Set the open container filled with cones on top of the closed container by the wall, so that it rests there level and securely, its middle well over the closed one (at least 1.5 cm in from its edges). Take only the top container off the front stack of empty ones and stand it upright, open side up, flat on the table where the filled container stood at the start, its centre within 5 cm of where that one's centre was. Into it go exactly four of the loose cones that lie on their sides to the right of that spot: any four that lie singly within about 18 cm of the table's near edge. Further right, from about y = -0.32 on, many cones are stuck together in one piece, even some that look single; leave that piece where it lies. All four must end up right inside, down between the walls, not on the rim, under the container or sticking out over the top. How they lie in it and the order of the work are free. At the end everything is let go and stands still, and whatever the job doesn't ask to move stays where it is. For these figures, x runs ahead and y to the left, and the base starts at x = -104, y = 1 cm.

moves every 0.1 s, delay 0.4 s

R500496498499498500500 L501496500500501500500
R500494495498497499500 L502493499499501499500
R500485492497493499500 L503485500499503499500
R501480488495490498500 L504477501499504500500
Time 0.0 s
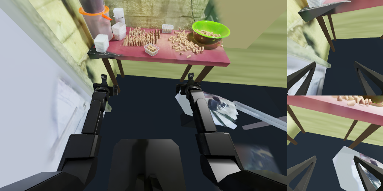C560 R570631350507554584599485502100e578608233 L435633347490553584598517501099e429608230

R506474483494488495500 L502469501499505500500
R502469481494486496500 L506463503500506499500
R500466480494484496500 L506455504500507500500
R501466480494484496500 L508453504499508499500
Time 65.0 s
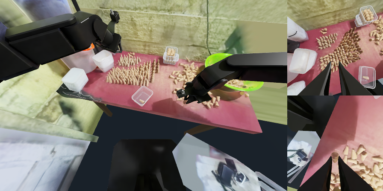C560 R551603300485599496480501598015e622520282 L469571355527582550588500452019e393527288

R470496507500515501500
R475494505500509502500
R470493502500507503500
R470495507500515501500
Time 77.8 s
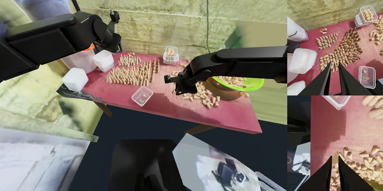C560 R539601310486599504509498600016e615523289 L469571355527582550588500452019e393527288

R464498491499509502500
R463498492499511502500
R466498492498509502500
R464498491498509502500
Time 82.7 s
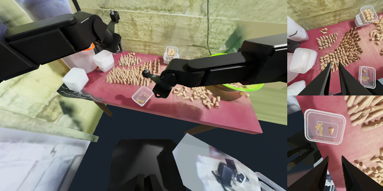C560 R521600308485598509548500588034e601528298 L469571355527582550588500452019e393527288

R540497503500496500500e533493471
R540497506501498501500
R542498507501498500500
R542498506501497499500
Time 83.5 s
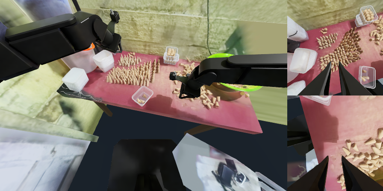C560 R549600307483598504532501595034e624521279 L469571355527582550588500452019e393527288

R517502504501499500500
R518503504
R515502503500500499500e507502490
R513501502e506503491
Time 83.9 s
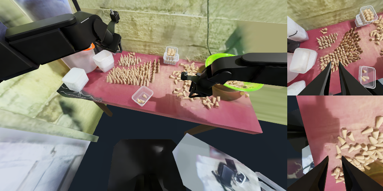C560 R559601308482598504529501596034e629519273 L469571355527582550588500452019e393527288

R510501503
R507502502
R504504501
R502505500
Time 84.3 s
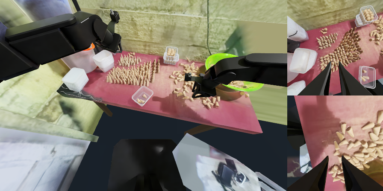C560 R564603309483599504527501596034e631519271 L469571355527582550588500452019e393527288

R502504501
R501501501
hold
hold
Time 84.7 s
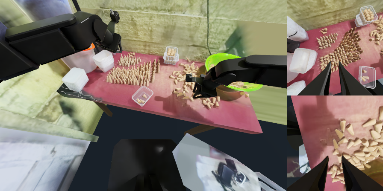C560 R565604309484599504527501596034e631520270 L469571355527582550588500452019e393527288

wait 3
R499501501
R497504502
R496506503
R496506503
R494504503
R494505503
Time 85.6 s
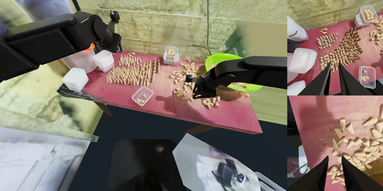C560 R566605309484599504528500596034e631521271 L469571355527582550588500452019e393527288

R494506503
R494508502
R494507502
R494508502
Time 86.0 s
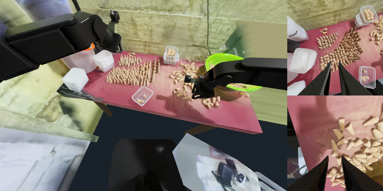C560 R565607310484599505529500596034e630522272 L469571355527582550588500452019e393527288

R496505501
R496506500
R497507500
R498509500
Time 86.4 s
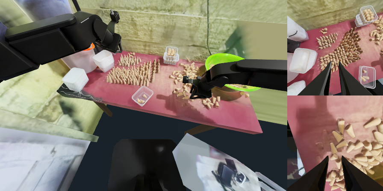C560 R564610312484599505529500596034e629523273 L469571355527582550588500452019e393527288

R497509499
R497508500
R497509499
R497507500
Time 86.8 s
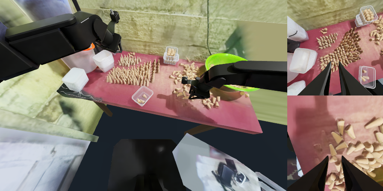C560 R563612312484599505529500596034e629525274 L469571355527582550588500452019e393527288

R498505499
R497502500
R497501500500499501495
R497501499500499501495
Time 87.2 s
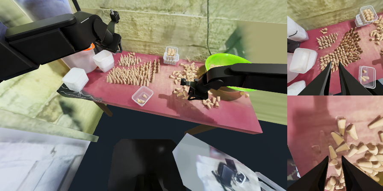C560 R563615312484599505529500596034e628526275 L469571355527582550588500452019e393527288

R498501499500499500492
R498501499500499500492
R498500500500499500492
R499500500500499500492
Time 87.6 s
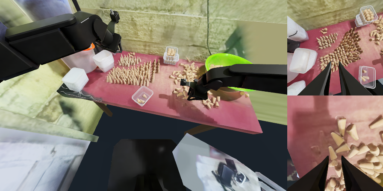C560 R563615312483598505529500596029e628526275 L469571355527582550588500452019e393527288

R500500500500500500492
R500499500500500500493
R500499500500500500494
R500499500500500500495
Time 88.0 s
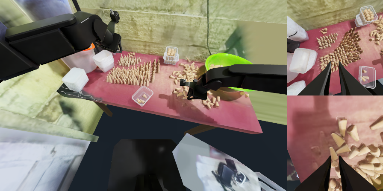C560 R563615312483598505528500596017e628526275 L469571355527582550588500452019e393527288

R500499500500500500495
R500499500500500500506
hold
hold
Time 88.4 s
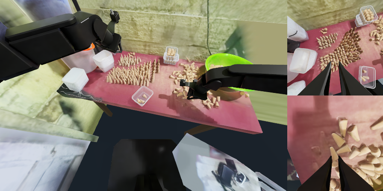C560 R563615312483598505528500596016e628526275 L469571355527582550588500452019e393527288

hold
R500491500
R500482500
R496467501
R489456500
R478464501502503502500
R469479500502507502500
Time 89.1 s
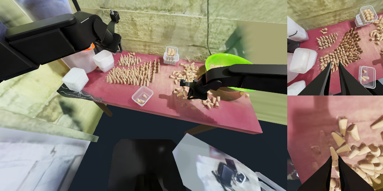C560 R563614312485599504528500596016e628525275 L469571355527582550588500452019e393527288

R461490494500506502500
R466493493e489512512
R467495492499500502500e488514513
R467497496500505501500
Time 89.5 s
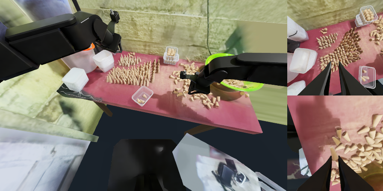C560 R558602313486599507536498593016e627522276 L469571355527582550588500452019e393527288

R456496494500503502500
R466496492
R470497492499501502500
R468497495499506501500
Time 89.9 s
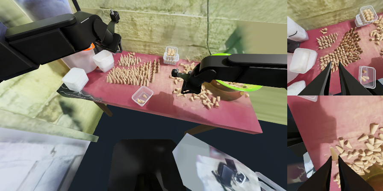C560 R547601313487599509542498591016e622526282 L470571355527582550588500452019e393527288

R456496493499504502500
R465496491
R470496493499501502500
R469497496499505501500
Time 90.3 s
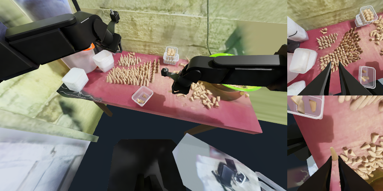C560 R535601312487599510548497587016e614529289 L470571355527582550588500452019e393527288

R458497494499504502500
R468498494
R472498496500503501500
R471498500500507500500e467499516
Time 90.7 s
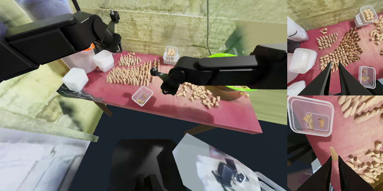C560 R523600311487599511553498585016e604533296 L470571355527582550588500452019e393527288

R459497497500505501500e457498518
R463504496499502500500
R474509501500503501500
R486511502500504500500
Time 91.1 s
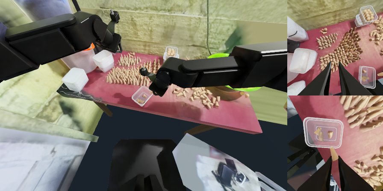C560 R511599310486598511559499581016e592536302 L470571355527582550588500452019e393527288

R494515498e489504502
R497514499e493502501
R502514500
R501511502
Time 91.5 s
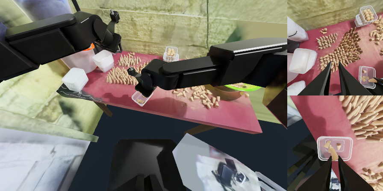C560 R499601309486598511561500579016e580537306 L469571355527582550588500452019e393527288

R500511499
R500508499
R500507499
R499507500
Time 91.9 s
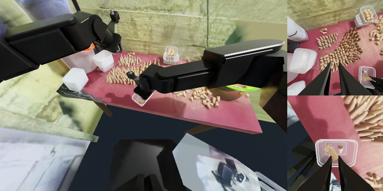C560 R498606309485598512561499579016e578539307 L469571355527582550588500452019e393527288

R499509499
R499507499
R499503500
hold
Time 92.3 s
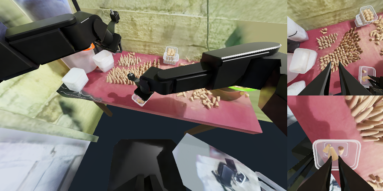C560 R498608309486598511562500579016e578541306 L469571355527582550588500452019e393527288

R499501500500500500514
R499501500500500500509
R499501500500500500505
hold
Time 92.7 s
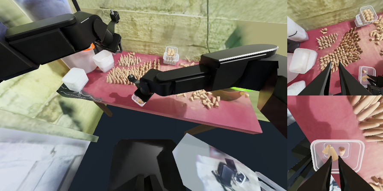C560 R498610309486598511562500579016e578542306 L469571355527582550588500452019e393527288

hold
hold
hold
hold
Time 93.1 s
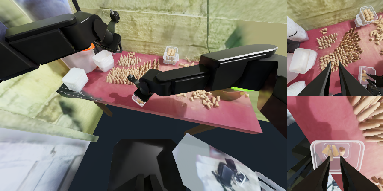C560 R498610309486598511562500579025e577542306 L469571355527582550588500452019e393527288

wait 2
R500491500
R500482501
R504466500500500501536
R507452501501500502536
R520460498501500502524
R535475498501500501506
R544484496
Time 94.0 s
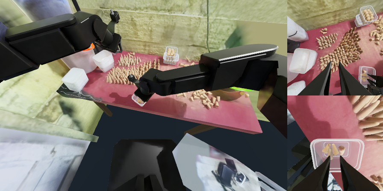C560 R499608308487599511562500578030e578541306 L469571355527582550588500452019e393527288

R530488496e528480492
R527487496e526478492
R534487496
R544487493
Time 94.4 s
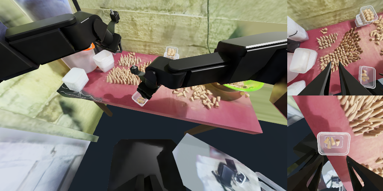C560 R507596307486598512561500579060e587532305 L469571355527582550588500452019e393527288

R533491496
R526490495
R525490494
R528489495
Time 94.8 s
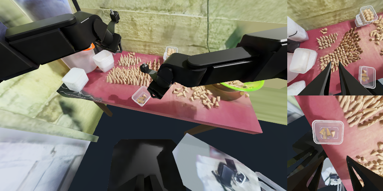C560 R518592306485598512561500579060e597527301 L469571355527582550588500452019e393527288

R526491498
R518492497
R516492497e513486490
R514493498e512486491
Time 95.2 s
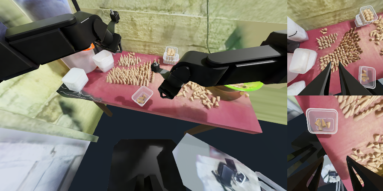C560 R525590305485598512560500580060e606524296 L469571355527582550588500452019e393527288

R514494498
R513495496
R513495496
R512494497
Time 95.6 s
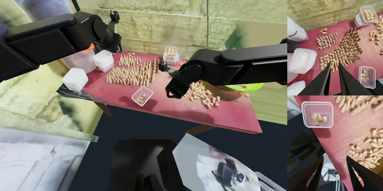C560 R532588305486598512561499579060e612521292 L469571355527582550588500452019e393527288

R510495498
R508496498
R506497498
R505497498
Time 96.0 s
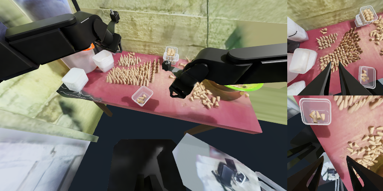C560 R534587304486598512561499580060e615519290 L469571355527582550588500452019e393527288

R505497498
R505497498
R504497499
R502498499
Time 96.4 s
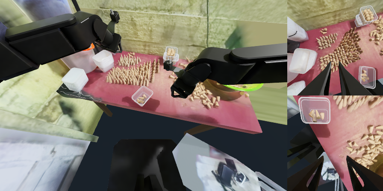C560 R535587304486598512561499580060e616518289 L469571355527582550588500452019e393527288

hold
hold
hold
hold
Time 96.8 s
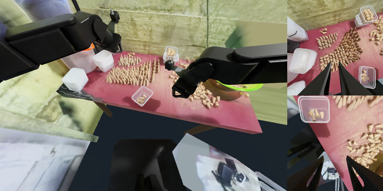C560 R536586304486598512561500579060e617518288 L469571355527582550588500452019e393527288

hold
hold
hold
hold
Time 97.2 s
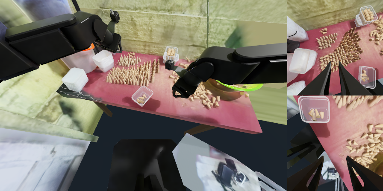C560 R536586304486598512561500579060e617518288 L469571355527582550588500452019e393527288

hold
hold
hold
hold
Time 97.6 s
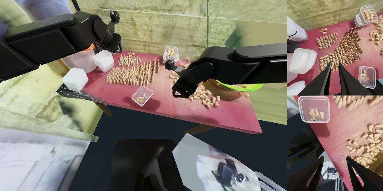C560 R536586304486598512561500579060e617518288 L469571355527582550588500452019e393527288

hold
hold
hold
hold
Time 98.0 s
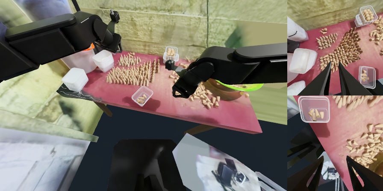C560 R536586304486598512561500579060e617518288 L469571355527582550588500452019e393527288

done
